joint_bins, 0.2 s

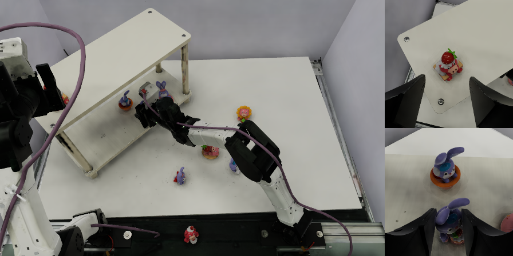R joints 51 131 92 25 -1 2, 412 194 106, 61 75 -25, 77 -64 -4, 35. L joints 14 66 112 -71 1 0, 239 358 434, 88 20 -43, 22 -97 0, 64. Camera -165 9 952, 51 0 -86, -1 -100 0

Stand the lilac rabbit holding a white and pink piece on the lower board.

128 128 128 128 128 128 0 128 128 128 128 128 128 197
